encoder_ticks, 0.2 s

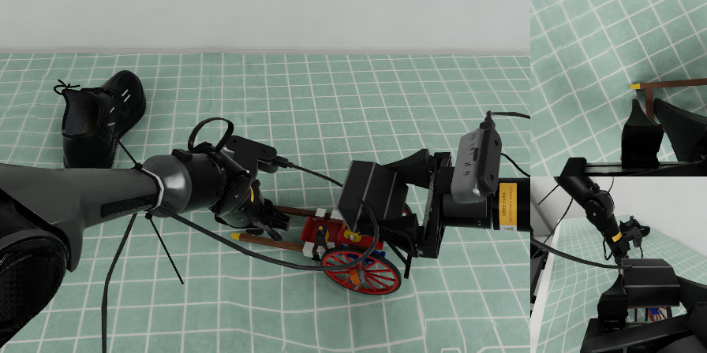R joints 3 88 -44 -90 -56 54, 319 -92 156, 35 84 -42, 93 -38 1, 80. L joints -34 112 -70 11 27 -20, 381 69 22, 36 -15 -92, -38 -92 0, 25. Camera 12 52 577, 63 -1 -77, -1 -100 1
2086,3046,1550,1023,1406,2657,80,1657,3328,1253,2178,2354,1817,25

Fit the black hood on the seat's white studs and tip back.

2087,3047,1547,1026,1405,2661,80,1650,3294,1243,2154,2400,1745,31
